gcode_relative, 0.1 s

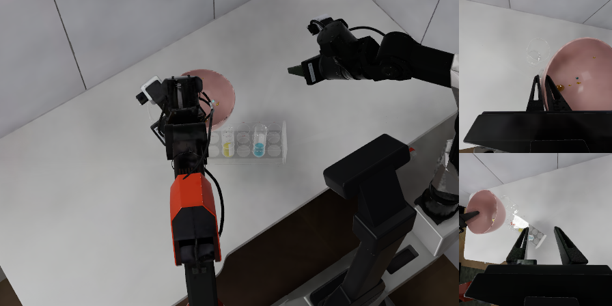R 341 -137 272, 71 19 -68, 2 -97 -25, 46. L 418 137 214, 65 -15 -74, 3 -97 23, 7. Camera -240 446 1393, 39 -27 -88, -57 -82 0

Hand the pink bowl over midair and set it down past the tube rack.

T1 G91 G1 X0.9 Y5.0 Z-1.4 A-0.5 B0.9 C0.1 S44.8
T2 G91 G1 X-0.9 Y-5.6 Z-0.6 A0.1 B0.2 C0.5 S0.0
